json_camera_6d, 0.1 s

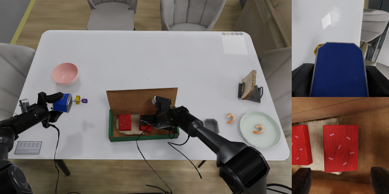R 22 116 872, -39 24 89, 91 23 34, 67. L -343 23 813, 47 -41 78, 15 -84 -53, 53. Camera 896, 1 -49 -87
{"right": {"position": [0.022, 0.116, 0.872], "rotation": [0.124, -0.943, 0.309, 0.912, 0.231, 0.339], "gripper": 0.067}, "left": {"position": [-0.343, 0.023, 0.813], "rotation": [-0.868, -0.367, 0.334, 0.152, -0.837, -0.526], "gripper": 0.053}}

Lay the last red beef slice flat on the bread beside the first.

{"right": {"position": [0.018, 0.118, 0.878], "rotation": [0.120, -0.944, 0.308, 0.912, 0.227, 0.341], "gripper": 0.067}, "left": {"position": [-0.343, 0.024, 0.813], "rotation": [-0.868, -0.368, 0.334, 0.152, -0.837, -0.526], "gripper": 0.046}}
